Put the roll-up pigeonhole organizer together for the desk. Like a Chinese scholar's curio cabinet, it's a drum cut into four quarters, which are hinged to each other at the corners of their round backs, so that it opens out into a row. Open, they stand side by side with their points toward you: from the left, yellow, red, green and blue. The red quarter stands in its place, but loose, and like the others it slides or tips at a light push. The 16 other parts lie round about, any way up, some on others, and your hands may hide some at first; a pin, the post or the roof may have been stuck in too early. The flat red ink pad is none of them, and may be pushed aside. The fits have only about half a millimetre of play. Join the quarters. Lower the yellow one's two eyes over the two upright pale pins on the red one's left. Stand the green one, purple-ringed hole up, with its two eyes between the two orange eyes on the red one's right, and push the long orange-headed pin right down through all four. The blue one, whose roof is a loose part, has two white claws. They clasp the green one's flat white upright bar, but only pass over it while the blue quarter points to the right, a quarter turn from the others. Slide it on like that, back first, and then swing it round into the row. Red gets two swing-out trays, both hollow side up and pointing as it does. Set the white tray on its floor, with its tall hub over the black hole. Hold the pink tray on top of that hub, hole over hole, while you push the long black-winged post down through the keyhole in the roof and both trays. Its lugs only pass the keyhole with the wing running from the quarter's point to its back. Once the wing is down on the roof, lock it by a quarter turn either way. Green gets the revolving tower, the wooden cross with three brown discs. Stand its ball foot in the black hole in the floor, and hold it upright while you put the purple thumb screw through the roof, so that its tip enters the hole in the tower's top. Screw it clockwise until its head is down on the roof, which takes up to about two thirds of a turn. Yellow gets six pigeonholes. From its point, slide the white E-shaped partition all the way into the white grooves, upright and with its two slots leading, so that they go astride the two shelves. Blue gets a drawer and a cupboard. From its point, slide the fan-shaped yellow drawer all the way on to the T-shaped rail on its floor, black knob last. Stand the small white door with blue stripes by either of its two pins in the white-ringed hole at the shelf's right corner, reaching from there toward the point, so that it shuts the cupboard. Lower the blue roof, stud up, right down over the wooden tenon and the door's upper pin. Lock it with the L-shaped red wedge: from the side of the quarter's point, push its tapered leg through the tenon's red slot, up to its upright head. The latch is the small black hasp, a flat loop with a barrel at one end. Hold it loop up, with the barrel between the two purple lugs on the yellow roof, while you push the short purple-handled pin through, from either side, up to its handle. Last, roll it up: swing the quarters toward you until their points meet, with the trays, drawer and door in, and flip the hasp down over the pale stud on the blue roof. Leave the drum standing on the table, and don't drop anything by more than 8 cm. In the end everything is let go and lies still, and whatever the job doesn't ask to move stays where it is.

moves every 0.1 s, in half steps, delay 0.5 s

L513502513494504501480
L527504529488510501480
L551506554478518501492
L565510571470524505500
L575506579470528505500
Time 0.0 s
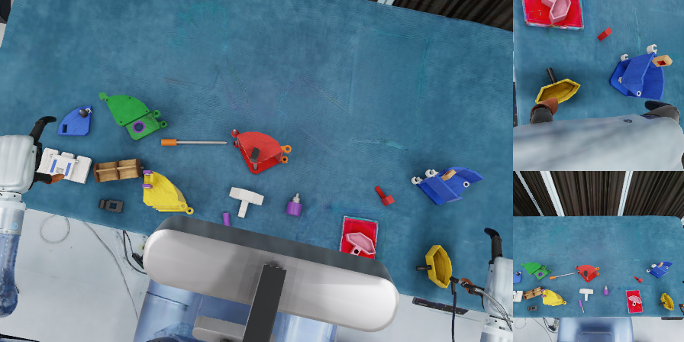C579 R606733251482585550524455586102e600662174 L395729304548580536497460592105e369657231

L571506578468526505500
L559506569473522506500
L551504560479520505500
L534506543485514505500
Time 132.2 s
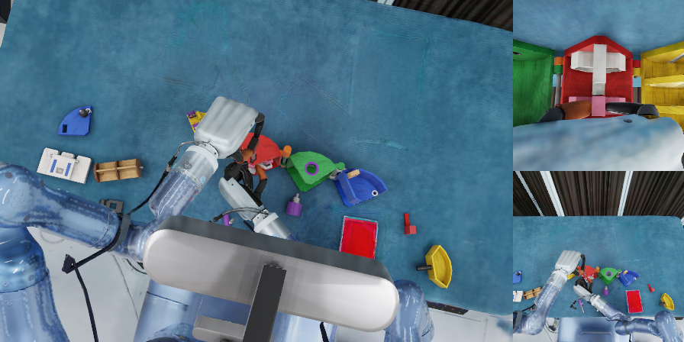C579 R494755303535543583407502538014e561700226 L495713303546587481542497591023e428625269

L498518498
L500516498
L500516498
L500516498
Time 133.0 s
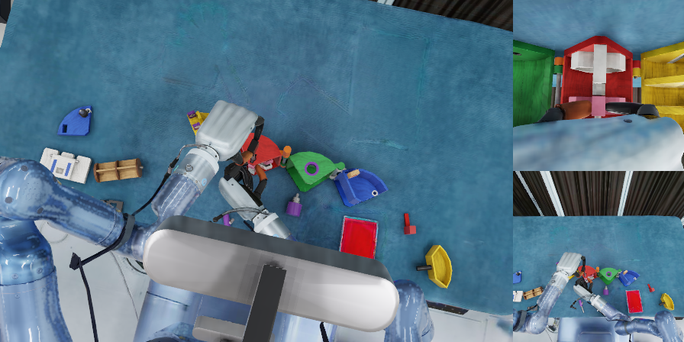C579 R494755303535543583407502538014e561700226 L495717303546587481542497591023e428630271

L500514498
L500514498
L500514498
L500514498
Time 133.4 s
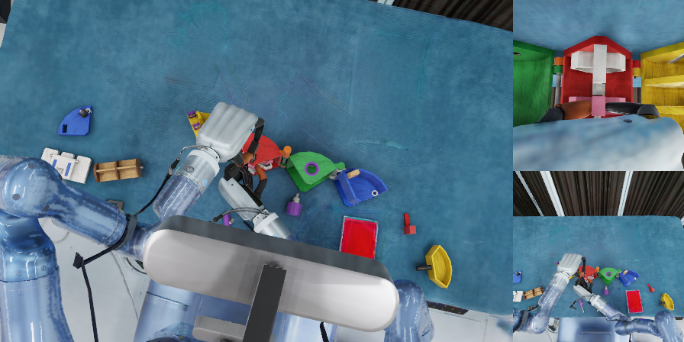C579 R494755303535543583407502538014e561700226 L495720303546587481542497591023e429632272

L500514498
L500514498
L500510498
L500506498
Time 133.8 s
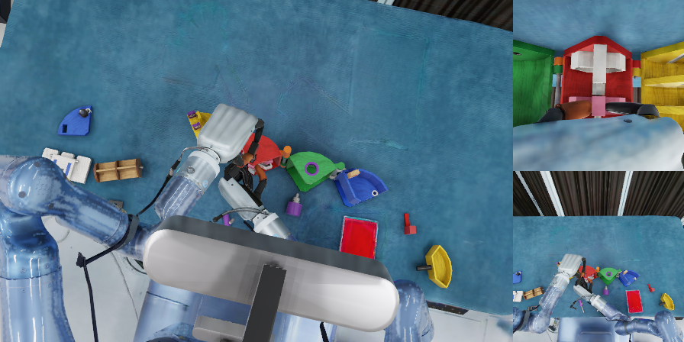C579 R494755303535543583407502538014e561700226 L495722303546587481542497591023e429634273

hold
hold
hold
L498508498
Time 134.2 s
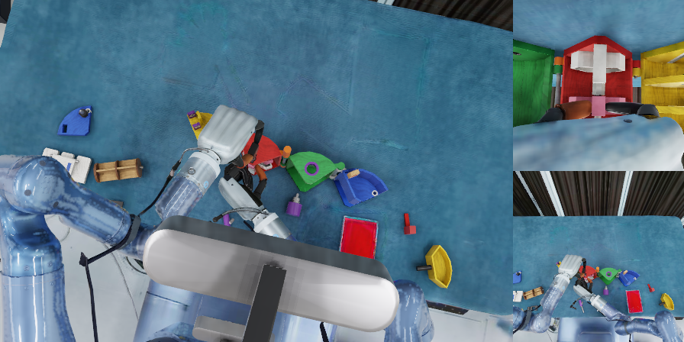C579 R494755303535543583407502538014e561700226 L495724303546587481542497591023e430636273

L498512498
L500514498
L500516498
L500516498
L500516498
L500514498
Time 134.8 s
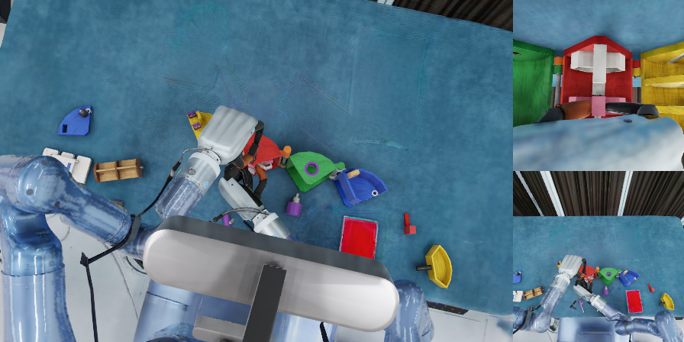C579 R494755303535543583407502537014e561700226 L495725303546586481542497591023e430637273

L500514498
L500516498
L500516498
L500514498
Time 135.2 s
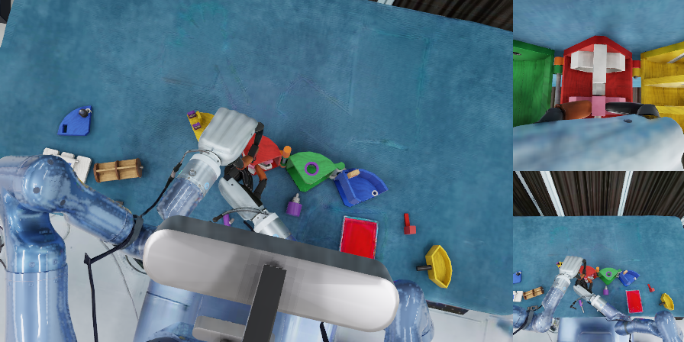C579 R494755303535543583407502537014e561700226 L495727303546587481542497591023e430640274

L500514498
L500516498
L500516498
L500516498
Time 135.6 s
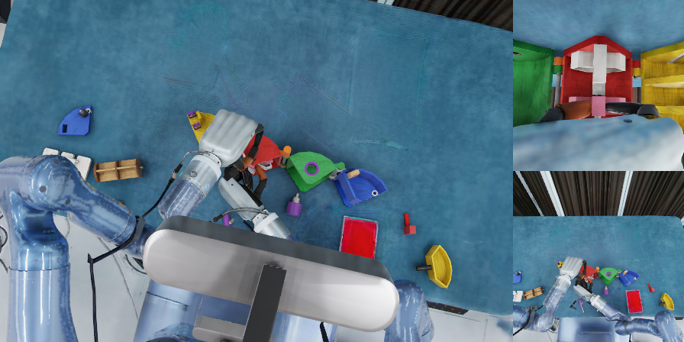C579 R494755303535543583407502537014e561700226 L495730303546586481542497591023e431643275

L500516498
L500516498
L500514498
L500514498
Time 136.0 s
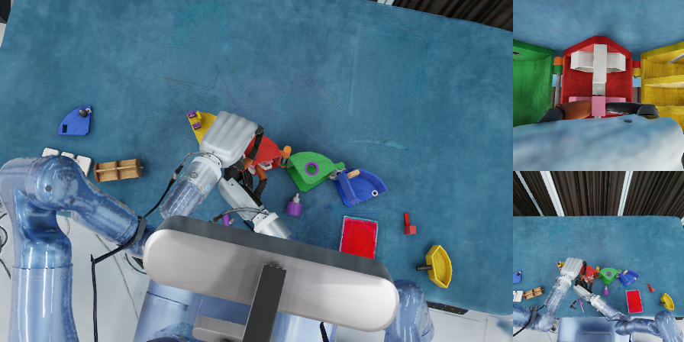C579 R494755303535543583407502538014e561700226 L495732303546586481542497591023e431645275

L500514498
L500510498
L500506498
L500500500
